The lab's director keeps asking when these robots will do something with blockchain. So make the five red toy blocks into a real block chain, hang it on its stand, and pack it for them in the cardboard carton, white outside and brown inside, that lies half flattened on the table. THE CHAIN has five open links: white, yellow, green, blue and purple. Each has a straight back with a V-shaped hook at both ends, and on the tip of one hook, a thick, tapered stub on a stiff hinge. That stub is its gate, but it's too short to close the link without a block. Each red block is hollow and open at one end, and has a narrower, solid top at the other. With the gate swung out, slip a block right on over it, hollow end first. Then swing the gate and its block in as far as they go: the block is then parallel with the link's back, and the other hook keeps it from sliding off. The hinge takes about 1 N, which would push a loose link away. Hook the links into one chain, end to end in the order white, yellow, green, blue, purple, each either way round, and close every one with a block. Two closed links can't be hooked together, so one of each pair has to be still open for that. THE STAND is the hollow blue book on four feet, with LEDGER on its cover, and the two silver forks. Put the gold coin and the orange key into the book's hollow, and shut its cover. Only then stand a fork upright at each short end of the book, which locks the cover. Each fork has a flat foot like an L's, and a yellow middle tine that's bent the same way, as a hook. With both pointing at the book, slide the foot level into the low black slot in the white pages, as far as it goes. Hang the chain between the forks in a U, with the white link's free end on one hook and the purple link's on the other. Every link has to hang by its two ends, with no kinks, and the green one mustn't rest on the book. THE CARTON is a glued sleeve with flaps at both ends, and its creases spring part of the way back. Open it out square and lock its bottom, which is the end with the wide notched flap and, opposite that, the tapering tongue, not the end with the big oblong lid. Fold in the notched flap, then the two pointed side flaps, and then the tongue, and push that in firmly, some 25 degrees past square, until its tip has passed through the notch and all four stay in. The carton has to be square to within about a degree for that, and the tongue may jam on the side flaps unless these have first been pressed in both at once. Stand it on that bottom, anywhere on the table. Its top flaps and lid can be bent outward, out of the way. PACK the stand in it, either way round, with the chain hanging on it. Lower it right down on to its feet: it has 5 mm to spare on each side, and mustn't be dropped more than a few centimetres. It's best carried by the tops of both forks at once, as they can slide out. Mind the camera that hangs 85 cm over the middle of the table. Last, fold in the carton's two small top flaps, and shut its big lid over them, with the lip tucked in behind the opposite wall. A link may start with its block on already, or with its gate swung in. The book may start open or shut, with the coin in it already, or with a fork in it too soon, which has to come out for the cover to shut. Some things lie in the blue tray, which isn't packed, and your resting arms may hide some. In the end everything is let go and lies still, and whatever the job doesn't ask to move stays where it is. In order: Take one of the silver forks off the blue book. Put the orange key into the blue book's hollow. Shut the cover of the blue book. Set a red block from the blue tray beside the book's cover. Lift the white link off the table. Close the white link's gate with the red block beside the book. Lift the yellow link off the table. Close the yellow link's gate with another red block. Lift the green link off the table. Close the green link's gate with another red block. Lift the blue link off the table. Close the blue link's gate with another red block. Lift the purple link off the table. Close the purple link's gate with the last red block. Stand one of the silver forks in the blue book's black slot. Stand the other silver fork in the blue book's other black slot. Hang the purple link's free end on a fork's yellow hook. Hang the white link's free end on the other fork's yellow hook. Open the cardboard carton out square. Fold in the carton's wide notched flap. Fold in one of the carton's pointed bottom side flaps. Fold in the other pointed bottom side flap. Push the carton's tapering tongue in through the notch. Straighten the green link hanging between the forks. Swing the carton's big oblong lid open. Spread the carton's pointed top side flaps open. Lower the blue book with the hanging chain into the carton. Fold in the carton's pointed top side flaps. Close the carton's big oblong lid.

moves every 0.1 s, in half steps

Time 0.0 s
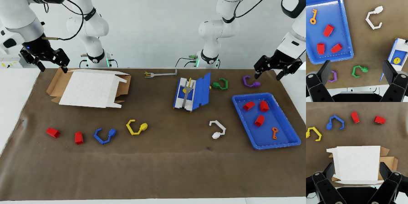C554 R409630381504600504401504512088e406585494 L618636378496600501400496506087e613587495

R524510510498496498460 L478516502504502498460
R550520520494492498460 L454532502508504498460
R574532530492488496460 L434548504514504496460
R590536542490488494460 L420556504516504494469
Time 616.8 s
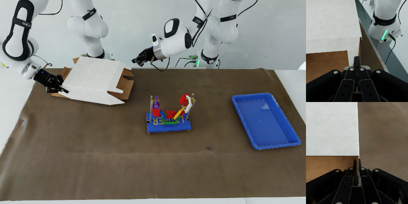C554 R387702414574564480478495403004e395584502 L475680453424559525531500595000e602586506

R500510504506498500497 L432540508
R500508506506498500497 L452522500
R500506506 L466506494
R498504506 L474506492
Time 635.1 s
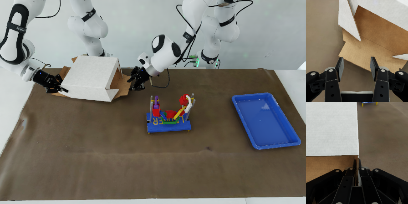C554 R386703416580557483479499402004e393586496 L471698423432574502477476594049e586593490

R492498492494500490497 L506492512546468516500
R494498492494502494497 L506490512546468516500
R494498492494502494497 L506488512546468516500
R494498492494502494497 L506486512548468516500
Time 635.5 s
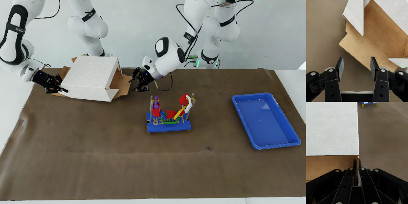C554 R386703416581556483480500402004e392586495 L474700424428569506464455581049e587592489

R494498492494502494497 L506484512548470516500
R494498492494502494497 L506484512548470516500
R494498492494502494497 L506484510548470516500
R494498492494502494497 L504484510548470516500
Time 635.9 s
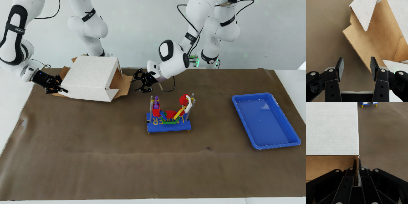C554 R386702416581555482479498402004e392586495 L477702426424564510454436562049e588592489

R494498496496502494497 L504484508548472514500
R494500496 L504482508548472514500
R496500498 L504482504548474514500
L500478502536480512500
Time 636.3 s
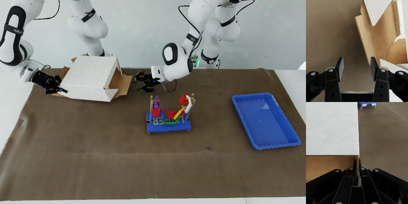C554 R385703415582554481479498402004e392587494 L479703427421560514449423538049e589592488

L500478500534480512500
L498478500536480514500
L496476498528484512500
L496478496526486512500
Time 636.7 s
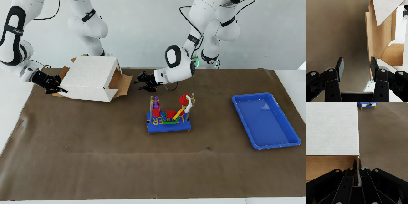C554 R385702415582553481479498402004e391587494 L481704429419556517447418522049e590592487

L496476494526484512500
L492476494520488512500
L490476492512492512500
L488474490506494510500
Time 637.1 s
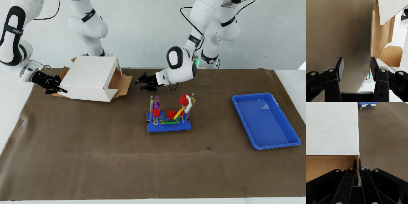C554 R385702415582553481479498402004e391587494 L482705429418554517447416512049e591592487

L486472490504496510500
L484472490504496510500
L484472490504496510500
L484472490502496510500
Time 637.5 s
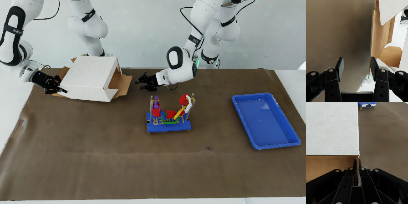C554 R385702415582553481479497402004e391587493 L482705429418554517447416511049e591592487

L484472490502498510500
L484472490502498510500
L484472490502498510500
L484472490502498510500
L486472490502498510500
L486474488502498510500
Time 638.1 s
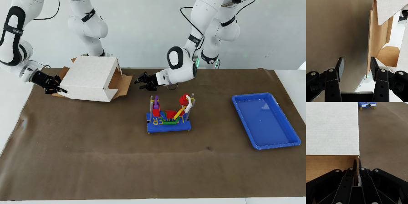C554 R385702415582553481479497402004e391587493 L482703429417553518448415510049e591592487

L488480488500498508500
L488486490500498506500
L488488492
L488488492
